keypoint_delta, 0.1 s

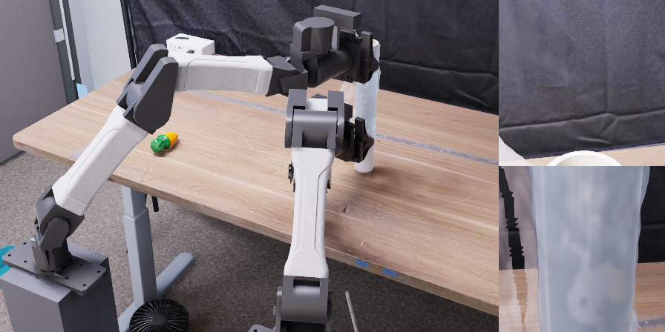R 247 711 1250, 70 -7 71, 71 -4 -70, 40. L 239 532 1250, 67 0 74, 74 -4 -67, 40. Camera 796, 0 53 85, 100 0 0

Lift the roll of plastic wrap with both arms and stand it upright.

R493493506523501480502505491 L507490500501501495520497485
